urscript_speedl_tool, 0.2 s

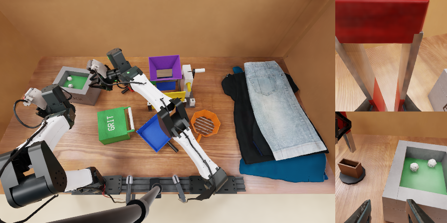R -340 609 466, -94 33 -5, -6 -2 100, 33. L -540 622 351, -88 36 32, 33 -4 94, 19. Camera 805, 0 89 46, 100 0 0

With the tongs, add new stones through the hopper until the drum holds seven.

speedl(in_tool([0.002, 0.001, 0.000, 0.00, 0.00, 0.00]), a=5) # right
rq_move(164) # right
speedl(in_tool([-0.040, -0.007, 0.025, 0.05, -0.01, 0.00]), a=5) # left
rq_move(219) # left
